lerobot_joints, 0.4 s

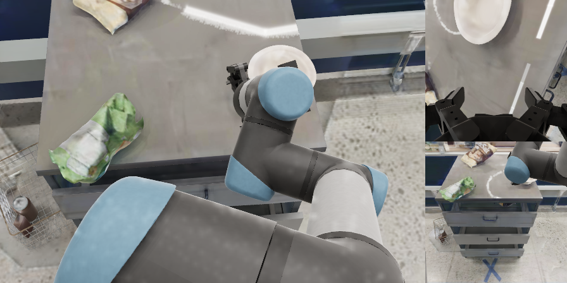R joints -208 -64 111 -163 -69 53, 671 -108 115, 53 12 -84, -82 -19 -55, 85. Camera 118 16 929, 50 -7 -86, -13 -99 0
{"j1.pos": -208.2, "j2.pos": -64.3, "j3.pos": 111.5, "j4.pos": -163.3, "j5.pos": -69.0, "j6.pos": 53.5, "grip.pos": 99}

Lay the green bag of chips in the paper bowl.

{"j1.pos": -199.3, "j2.pos": -67.8, "j3.pos": 113.9, "j4.pos": -159.8, "j5.pos": -68.0, "j6.pos": 49.4, "grip.pos": 100}
